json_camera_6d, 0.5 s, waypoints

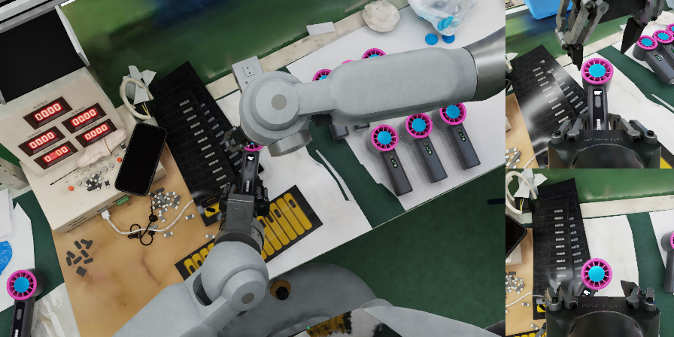R 3 -61 899, -8 5 100, 93 -37 9, 75. L -8 18 942, 7 -47 88, 99 10 -3, 34. Camera 1010, 0 -24 -97
{"right": {"position": [0.003, -0.061, 0.899], "rotation": [-0.371, -0.928, 0.017, 0.925, -0.369, 0.088], "gripper": 0.075}, "left": {"position": [-0.008, 0.018, 0.942], "rotation": [0.073, -0.878, -0.472, 0.995, 0.097, -0.026], "gripper": 0.034}}

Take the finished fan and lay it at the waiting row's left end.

{"right": {"position": [0.000, -0.060, 0.951], "rotation": [-0.371, -0.929, 0.016, 0.926, -0.368, 0.088], "gripper": 0.075}, "left": {"position": [-0.008, 0.018, 0.942], "rotation": [0.074, -0.879, -0.471, 0.995, 0.097, -0.025], "gripper": 0.021}}
